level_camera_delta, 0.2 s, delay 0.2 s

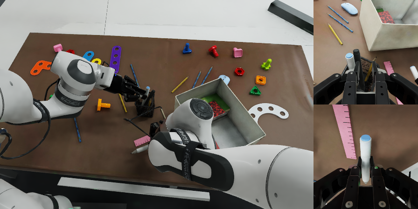R -33 784 280, -41 91 5, 36 21 -91, 16. L -71 710 469, 78 62 2, 19 -21 -96, 27. Camera 847, -2 86 51, 100 2 0

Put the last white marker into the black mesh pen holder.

R500450506528466512484 L485478504497497502501
